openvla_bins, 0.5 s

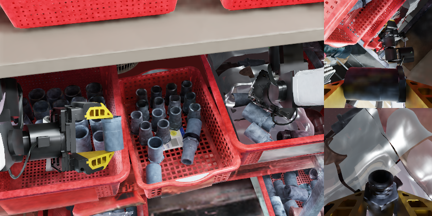R 240 -27 898, 5 1 100, 87 48 -5, 28. L -96 46 675, 85 -6 52, -2 -100 -9, 57. Camera 738, 0 -67 -74

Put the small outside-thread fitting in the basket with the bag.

129 128 128 128 128 128 44 128 128 128 128 128 128 116
